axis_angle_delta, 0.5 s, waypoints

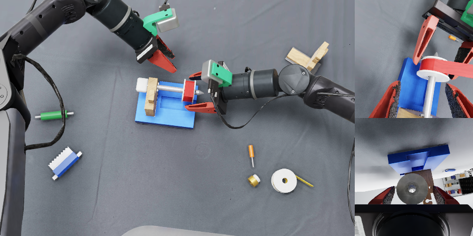R 462 30 68, -4 89 -45, -98 4 17, 71. L 514 87 114, -29 -70 -66, -81 -19 56, 46. Camera 206 41 921, 22 2 -97, 9 -100 0

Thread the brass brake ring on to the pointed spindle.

right position: -0.2 -2.9 1.2; rotation: -0.56 -0.47 0.68 1.8; gripper: 7.2
left position: 0.1 0.2 0.1; rotation: 0.59 -0.81 0.01 0.2; gripper: 4.6
